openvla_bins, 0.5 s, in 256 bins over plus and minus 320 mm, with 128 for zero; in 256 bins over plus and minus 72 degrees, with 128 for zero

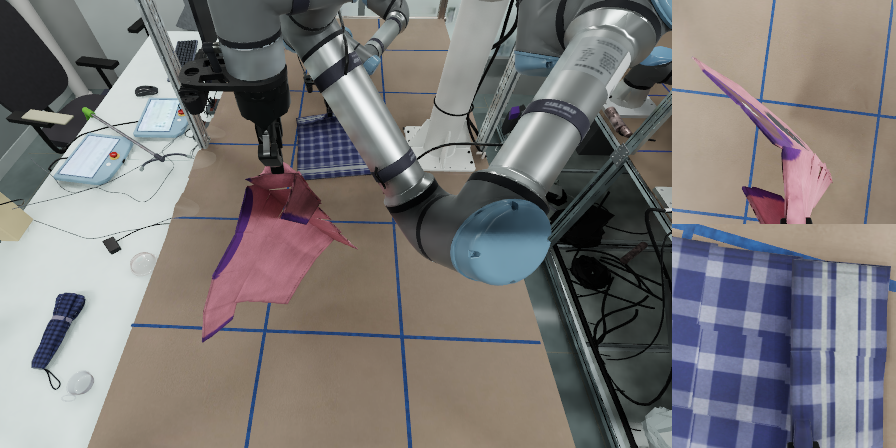R -29 -489 1512, 2 61 79, -25 -76 60, 11. L -100 -101 581, 1 58 81, -7 -81 58, 12. Camera 1001, -1 -58 -81

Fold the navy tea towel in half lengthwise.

124 106 125 115 131 126 0 128 128 128 128 128 128 0
